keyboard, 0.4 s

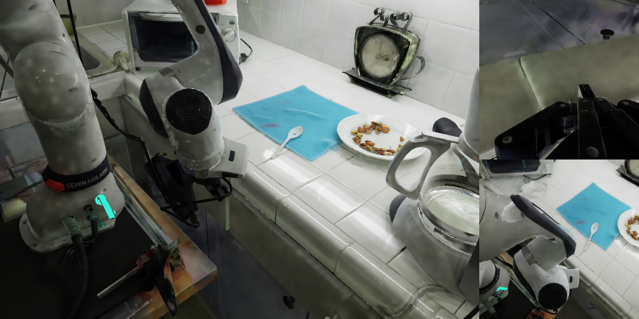R -62 553 624, 3 87 49, -60 -37 71, 0. Camera 691, 0 60 80, 100 -1 0

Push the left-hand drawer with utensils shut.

> d17 w13 l1
